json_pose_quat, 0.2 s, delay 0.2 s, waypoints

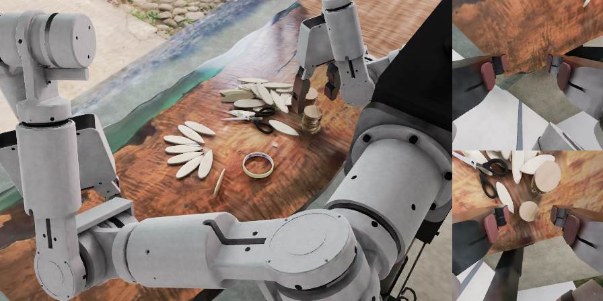R 351 -309 96, 0 0 -100, -44 -90 0, 101. L 443 426 235, -6 -5 -100, -66 -74 8, 102. Camera -55 689 1021, 40 -55 -74, -81 -59 0
{"right": {"position": [0.351, -0.309, 0.096], "rotation": [0.001, -0.974, 0.227, -0.001], "gripper": 0.101}, "left": {"position": [0.443, 0.426, 0.235], "rotation": [0.033, 0.934, -0.356, -0.021], "gripper": 0.102}}

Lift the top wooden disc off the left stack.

{"right": {"position": [0.350, -0.307, 0.059], "rotation": [-0.002, -0.972, 0.236, -0.001]}, "left": {"position": [0.444, 0.426, 0.235], "rotation": [0.034, 0.934, -0.356, -0.020]}}
